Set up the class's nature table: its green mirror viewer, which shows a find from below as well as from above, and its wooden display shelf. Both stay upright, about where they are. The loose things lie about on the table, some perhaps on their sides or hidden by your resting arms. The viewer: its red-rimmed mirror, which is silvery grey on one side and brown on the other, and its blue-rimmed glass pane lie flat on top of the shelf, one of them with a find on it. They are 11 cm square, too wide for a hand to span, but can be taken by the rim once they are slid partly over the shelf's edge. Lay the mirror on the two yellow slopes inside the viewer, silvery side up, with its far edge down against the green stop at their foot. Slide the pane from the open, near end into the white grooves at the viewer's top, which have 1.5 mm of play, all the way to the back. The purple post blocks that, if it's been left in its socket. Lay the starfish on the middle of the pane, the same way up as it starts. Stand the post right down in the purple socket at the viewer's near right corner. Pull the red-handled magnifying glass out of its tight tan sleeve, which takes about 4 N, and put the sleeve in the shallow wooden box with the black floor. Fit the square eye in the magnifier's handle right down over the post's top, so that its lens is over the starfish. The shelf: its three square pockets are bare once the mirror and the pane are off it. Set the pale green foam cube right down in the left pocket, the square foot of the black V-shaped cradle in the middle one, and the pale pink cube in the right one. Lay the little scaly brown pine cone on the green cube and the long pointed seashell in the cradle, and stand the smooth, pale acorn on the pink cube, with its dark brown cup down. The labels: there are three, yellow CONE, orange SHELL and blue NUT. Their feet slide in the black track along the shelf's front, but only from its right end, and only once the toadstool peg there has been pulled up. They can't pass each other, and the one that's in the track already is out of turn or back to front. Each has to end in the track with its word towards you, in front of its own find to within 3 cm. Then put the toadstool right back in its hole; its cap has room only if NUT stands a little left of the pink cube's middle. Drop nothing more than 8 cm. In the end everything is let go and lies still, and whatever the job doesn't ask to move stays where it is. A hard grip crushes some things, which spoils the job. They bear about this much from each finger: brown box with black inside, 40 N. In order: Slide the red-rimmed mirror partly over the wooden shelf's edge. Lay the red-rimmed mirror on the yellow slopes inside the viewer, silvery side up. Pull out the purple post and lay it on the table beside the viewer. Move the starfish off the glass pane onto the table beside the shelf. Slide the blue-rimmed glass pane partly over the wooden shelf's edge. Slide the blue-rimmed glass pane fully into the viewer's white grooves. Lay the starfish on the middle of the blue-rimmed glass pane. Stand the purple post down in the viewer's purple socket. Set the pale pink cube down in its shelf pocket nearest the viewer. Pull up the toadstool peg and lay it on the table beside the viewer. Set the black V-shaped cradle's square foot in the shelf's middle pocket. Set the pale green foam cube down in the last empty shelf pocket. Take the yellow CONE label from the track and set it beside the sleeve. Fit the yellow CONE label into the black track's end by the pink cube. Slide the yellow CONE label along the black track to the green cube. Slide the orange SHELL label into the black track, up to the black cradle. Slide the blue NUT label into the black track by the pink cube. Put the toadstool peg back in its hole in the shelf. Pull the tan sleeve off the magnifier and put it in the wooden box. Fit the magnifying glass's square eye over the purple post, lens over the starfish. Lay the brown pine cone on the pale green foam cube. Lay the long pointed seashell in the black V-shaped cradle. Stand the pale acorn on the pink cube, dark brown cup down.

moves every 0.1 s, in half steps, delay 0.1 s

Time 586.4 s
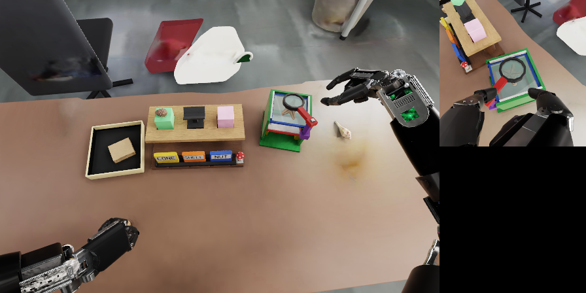C562 R573614347438572532551506586046e603595258 L437648268482582554595500531052e382578220

R597594489498538496500
R589600488498538494500
R583604488498540494500
R579606488496540494500
R569596489496536496500
